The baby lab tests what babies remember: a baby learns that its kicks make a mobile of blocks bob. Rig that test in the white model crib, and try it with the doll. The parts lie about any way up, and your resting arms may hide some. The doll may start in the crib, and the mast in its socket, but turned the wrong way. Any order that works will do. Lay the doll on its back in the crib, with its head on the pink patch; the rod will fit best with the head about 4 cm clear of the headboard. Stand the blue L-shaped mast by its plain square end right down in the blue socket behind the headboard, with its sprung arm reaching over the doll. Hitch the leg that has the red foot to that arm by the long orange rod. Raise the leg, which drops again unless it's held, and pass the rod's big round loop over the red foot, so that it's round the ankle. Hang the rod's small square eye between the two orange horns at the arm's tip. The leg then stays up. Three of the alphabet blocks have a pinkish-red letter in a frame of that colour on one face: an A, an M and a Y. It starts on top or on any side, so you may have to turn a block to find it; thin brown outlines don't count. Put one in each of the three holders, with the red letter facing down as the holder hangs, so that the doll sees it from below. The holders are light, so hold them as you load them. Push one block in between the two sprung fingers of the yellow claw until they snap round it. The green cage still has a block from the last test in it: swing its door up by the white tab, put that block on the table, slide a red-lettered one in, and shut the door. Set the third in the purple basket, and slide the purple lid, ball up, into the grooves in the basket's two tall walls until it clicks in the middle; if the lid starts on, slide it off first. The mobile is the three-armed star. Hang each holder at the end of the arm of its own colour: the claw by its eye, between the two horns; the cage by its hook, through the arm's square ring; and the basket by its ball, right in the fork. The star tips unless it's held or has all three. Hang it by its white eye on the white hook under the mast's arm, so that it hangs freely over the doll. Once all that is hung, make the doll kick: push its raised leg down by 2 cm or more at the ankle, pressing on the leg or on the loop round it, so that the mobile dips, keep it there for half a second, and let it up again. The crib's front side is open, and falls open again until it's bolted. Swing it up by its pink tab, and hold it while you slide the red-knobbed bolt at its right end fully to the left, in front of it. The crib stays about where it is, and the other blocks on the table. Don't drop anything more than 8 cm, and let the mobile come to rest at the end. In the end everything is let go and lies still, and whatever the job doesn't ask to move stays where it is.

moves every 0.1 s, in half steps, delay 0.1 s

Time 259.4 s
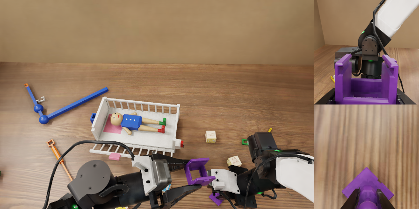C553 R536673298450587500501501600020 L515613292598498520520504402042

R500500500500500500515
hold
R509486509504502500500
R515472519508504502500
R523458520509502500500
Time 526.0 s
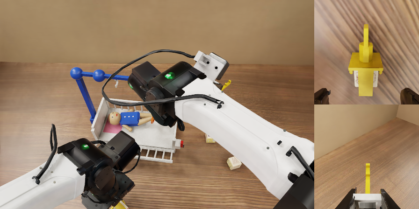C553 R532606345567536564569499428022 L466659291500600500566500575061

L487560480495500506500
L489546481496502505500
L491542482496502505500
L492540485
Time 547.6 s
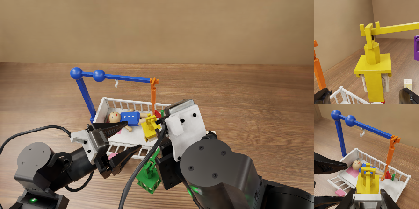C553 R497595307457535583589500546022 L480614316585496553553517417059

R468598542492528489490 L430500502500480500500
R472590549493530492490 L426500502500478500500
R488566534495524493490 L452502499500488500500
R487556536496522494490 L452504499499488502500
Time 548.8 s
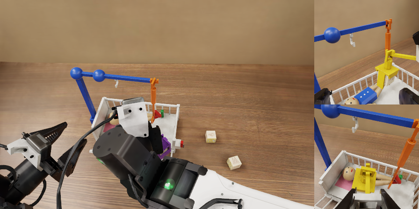C553 R477613328481538591598501520022 L444614318559497581580515442059

R464526565502522501490 L459500498500492500500
R464528565503522499490 L461498499500492500500
R468526562503520499490 L465498499500494500500
R473524560503520499490 L469496500502494501500
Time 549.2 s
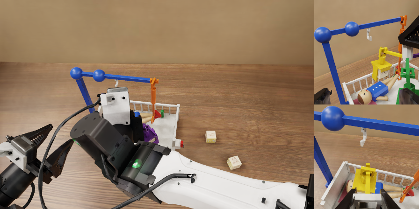C553 R468615338488536593599503512022 L437615318553497584584515447059

R482522556503518499490 L472494502502494501500
R487522549501516498490 L474496503502494501500
R497524534498512495490 L483494503
R505526531499510493490 L483494503501498503500
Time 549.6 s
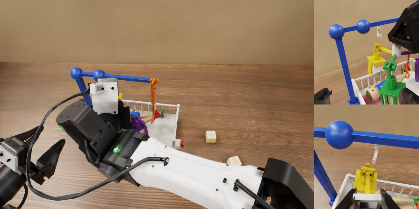C553 R464614344491534594600505507022 L433615318550497586586515450059

R507528532499510493490 L483494503501496503500
R508528529497508492490 L486492502
R511530528497508492490 L487488505
R512528526497506492490 L485488504503498504500
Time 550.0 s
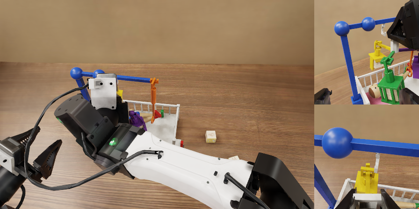C553 R464614347493534594600505505022 L431616318549498587587513452059

R512530526497506492490 L485488504505498504500
R510530525495504491490 L485484504505496507500
R509530527495502491490 L487484505505496504500
R509530527495502491490 L485484504505496504500
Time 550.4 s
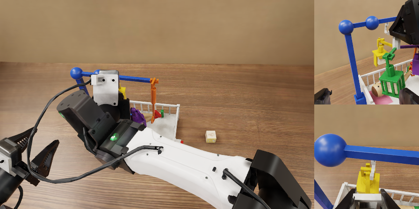C553 R466614350495533594600506503022 L429616318547498588588514454059

R506532521495500491490 L487484505504498506500
R500534513495500491490 L491486505
R497534510495498491490 L496484505504500506500
R497532510495498491490 L495480506507500508500
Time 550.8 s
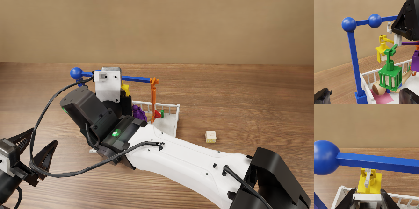C553 R466614351496533594600505503022 L429616317546498589588512454059

R498532508495500491490 L495480506507500508500
R498532508496500494490 L495480506505500507500
R501528507496500494490 L496484505504500506500
R502518505 L496486503505500504500
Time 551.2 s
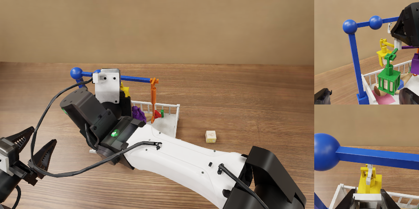C553 R466617351496535594600503503022 L428615318546498589588514454059

R503508504 L499494502
R502504501
R501504498
R501504498
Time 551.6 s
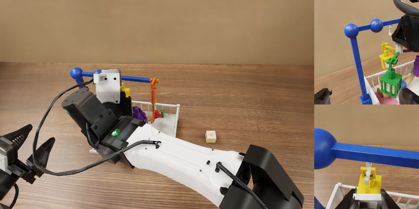C553 R466617352497535594600502503022 L428614318547497588587517455059

R501504498
R501504498
R501504498
R501504498
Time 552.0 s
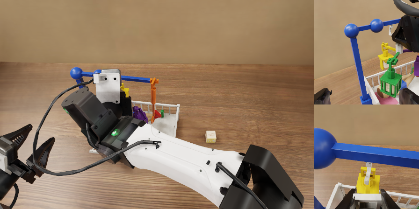C553 R466617352497535594600502503022 L428614318547497588588517455059

R501504498
R501504498
R501504498
R501504498
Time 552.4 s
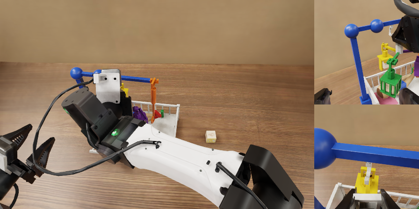C553 R466617352497535594600502503022 L428614318547497588588516455059

R501504498
hold
hold
hold
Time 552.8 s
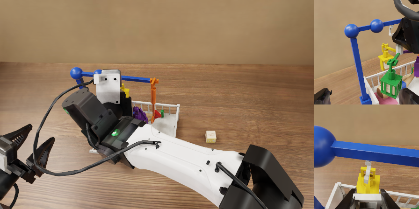C553 R466618352497535594600502503022 L428614318547497588588516455059

hold
hold
hold
hold
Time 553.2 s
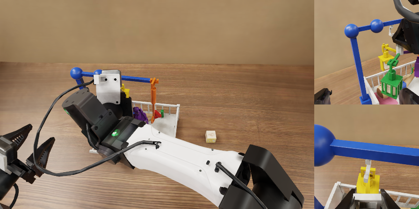C553 R466618352497535594600502503022 L428614318547497588588516455059

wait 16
R499500506
R497502512
R495502511
R496502518501498498490
R496502522
R497502525499496497490
R495500520
R493494514
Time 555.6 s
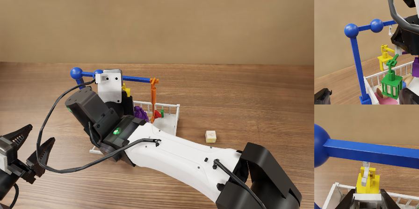C553 R467620354497536593600500504022 L428614318547497588588516455059

R491490509
R491488509
R491488509
R491488509
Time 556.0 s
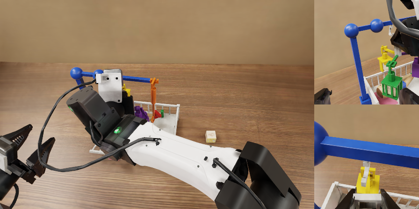C553 R466620354496536593600500504022 L428614318547497588588516455059

R497490507
R499494506
R500498504
hold
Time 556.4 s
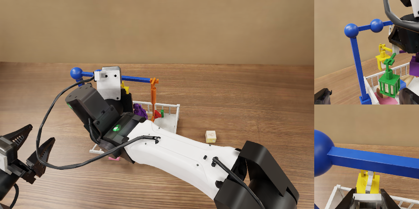C553 R466619355495535593600501505022 L428614318547497588588516455059

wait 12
R499500502
R498500504
R500500509
R502502510
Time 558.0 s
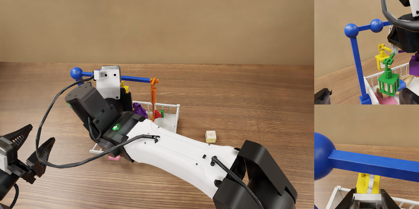C553 R465619356495536593600501505022 L428614318547497588588516455059

R505500513
R505500513
R506500516
R506500519
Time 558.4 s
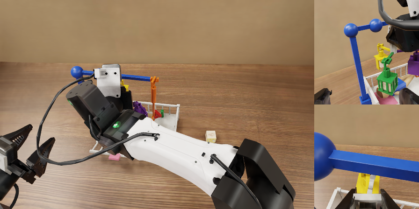C553 R465619357495536593600501505022 L428614318547497588588516455059

R506500514
R509500513
R514502513
R514502513501506498490
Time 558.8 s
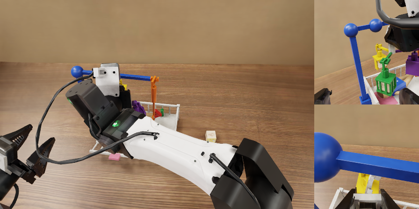C553 R464619357493536593600501507022 L428614318547497588588516455059

R514502513501506498490
R515502514501506498490
R516502512501506498490
R516502512501506498490
R516502512501506498490
R516502512501506498490
R516502512501506498490
R516502512501506498490
R516502512501506498490
R516502512501506498490
R513502504
R511502496
R509502491
R510502485
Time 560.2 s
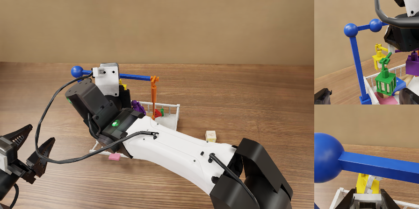C553 R464619357494536593600501507022 L428614318547497588588516455059

R508502479
R506502474
R509502478
R507502472
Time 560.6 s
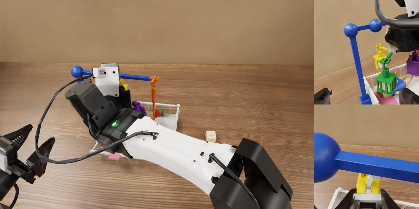C553 R465619357495536593600501505022 L428614318547497588588516455059

R503504466
R501504465
R502498468
R504494473
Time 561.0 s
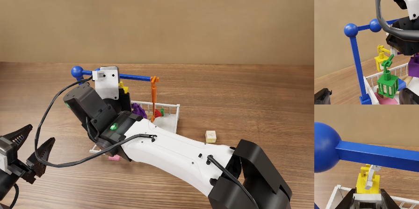C553 R464620356496536593600500504022 L428614318547497588588516455059

R507494477
R507492477
R507492477
R504486482
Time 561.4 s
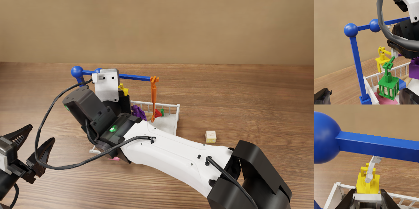C553 R465622354497537593600498504022 L428614318547497588588516455059

R503478488
R505476494
R505486498
hold
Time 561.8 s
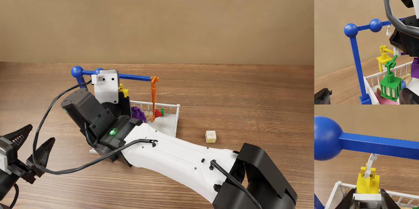C553 R465618353497535593600501503022 L428614318547497588588516455059

R498508499
R497508501
R497506501
R497506501
R497506501
R497506501
R497506501
R497506501
R497506501
R497506501
R497506501
R497506501
R497506501
R497506501
R497506501
R498504508
R497502514
R498500519
R497500521
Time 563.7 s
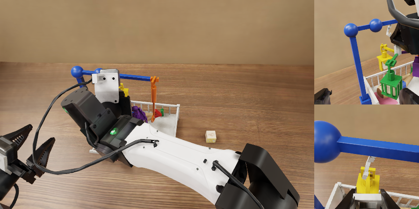C553 R465619353497536593600500503022 L428614318547497588588516455059

R496496522
R498492528
R501490530
R503492526
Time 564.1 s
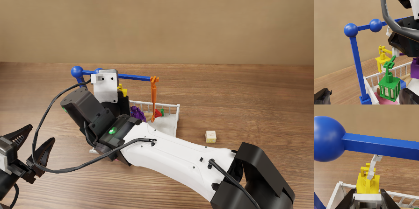C553 R464620354496536593600500504022 L428614318547497588588516455059

R503492521
R501492516
R501492516
R501490516
R501490516
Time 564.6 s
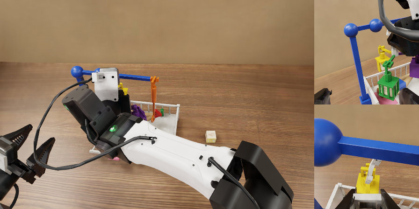C553 R464619355496536593600500504022 L428614318547497588588516455059

R503492512
R501496507
hold
hold
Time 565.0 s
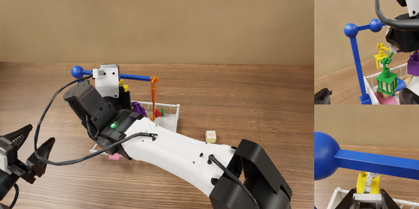C553 R465619357496536593600500504022 L428614318547497588588516455059

hold
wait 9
R497500496498498499490
R495498493
R492498494
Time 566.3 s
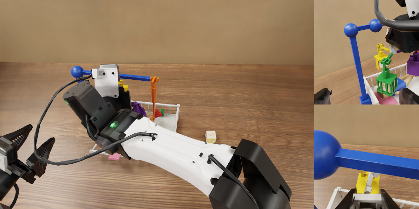C553 R465619356496537593600499504022 L428614318547497588588516455059

R494496495
R497498496
R497500496
R497500496
R497500496
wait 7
R501500503
R505500509
R505500513
R507500517
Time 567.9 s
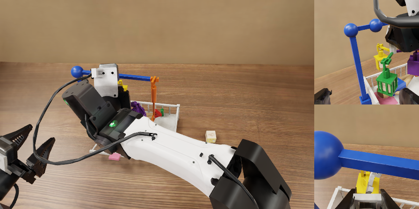C553 R464619356496537593600500505022 L428614318547497588588516455059

R506500519
R507498521
R509498527
R513498528
